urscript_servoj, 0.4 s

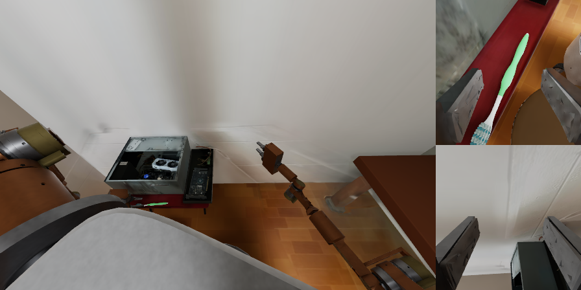R joints 135 -95 -118 -48 137 14 -29, 704 41 276, 64 76 -10, -4 -10 -99, 44. L joints 85 29 11 -85 102 55 -160, 219 580 95, 55 -47 -69, -64 -76 1, 39. Base. Head 23 49. Camera 114 22 919, 60 28 -75, 38 -92 -4
servoj([2.3484, -1.6667, -2.0628, -0.8327, 2.3928, 0.2495, -0.5029]) # right
rq_move(121) # right
servoj([1.4783, 0.5033, 0.1885, -1.4754, 1.7777, 0.9615, -2.7873]) # left
rq_move(136) # left
set_base([0.000, 0.000, 0.0000])
set_head([0.3978, 0.8514])

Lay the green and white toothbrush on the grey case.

servoj([1.4214, 0.4945, 0.2633, -1.4535, 1.7979, 0.9822, -2.8068]) # left
set_base([0.000, 0.000, -0.0001])
